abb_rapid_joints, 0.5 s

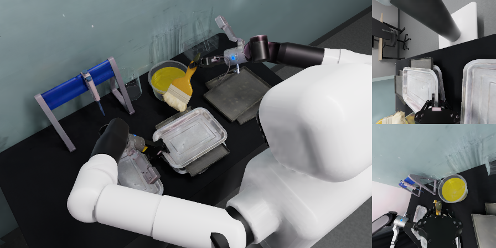R joints 64 55 -69 -95 128 21 -21, 572 -111 233, 64 58 -50, 14 -73 -67, 12. L joints -89 41 122 -71 37 -56 3, 407 132 64, -17 -61 -78, 0 79 -62, 10. Camera -82 375 1103, 44 -31 -84, -57 -82 0
T_ROB_R: MoveAbsJ [64.3,54.9,-68.8,-95.4,127.6,21.5,-21.3], vmax, fine, tool0;
T_ROB_R: g_MoveTo 11.7;
T_ROB_L: MoveAbsJ [-89.2,41.3,121.7,-71.3,36.7,-55.6,2.5], vmax, fine, tool0;
T_ROB_L: g_MoveTo 10.2;

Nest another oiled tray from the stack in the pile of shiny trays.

T_ROB_R: MoveAbsJ [60.4,50.3,-64.2,-98.9,127.2,0.8,-40.2], vmax, fine, tool0;
T_ROB_R: g_MoveTo 0.0;
T_ROB_L: MoveAbsJ [-93.2,43.7,122.4,-73.8,36.0,-57.5,4.1], vmax, fine, tool0;
T_ROB_L: g_MoveTo 0.0;
